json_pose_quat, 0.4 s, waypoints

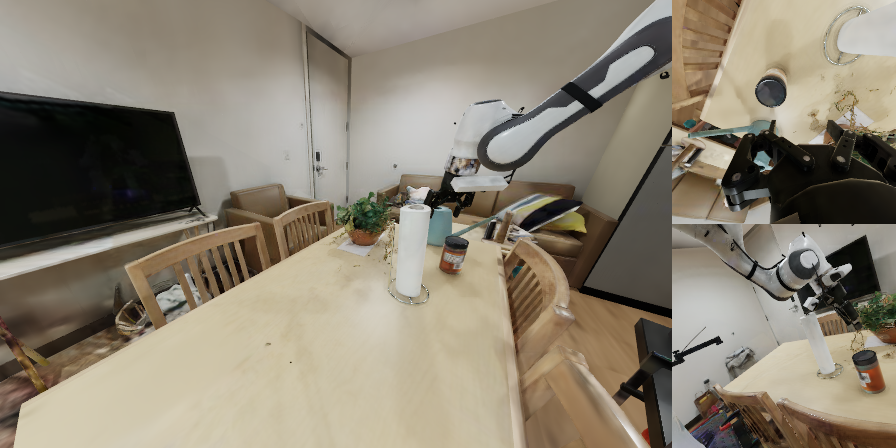R 647 -168 210, 18 -15 -97, 58 81 -2, 88. Camera 370 512 438, 74 -56 -37, -60 -80 -1
{"arm": {"position": [0.647, -0.168, 0.210], "rotation": [0.109, 0.303, 0.946, -0.045], "gripper": 0.088}}

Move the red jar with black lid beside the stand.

{"arm": {"position": [0.634, -0.231, 0.146], "rotation": [0.027, 0.272, 0.962, -0.006]}}
